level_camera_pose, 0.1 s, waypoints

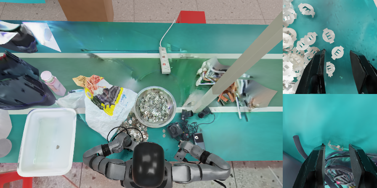R 273 1135 108, 7 99 13, -85 -1 52, 30. L -28 1133 95, 30 93 -20, -52 -2 -85, 32. Camera 1149, 2 93 37, 100 -2 0
R568784277507599513415499552030 L493783274530593480448498415032

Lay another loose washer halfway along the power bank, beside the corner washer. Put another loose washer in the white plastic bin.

R569785277508599513415500553000 L493785274529594480448498415000
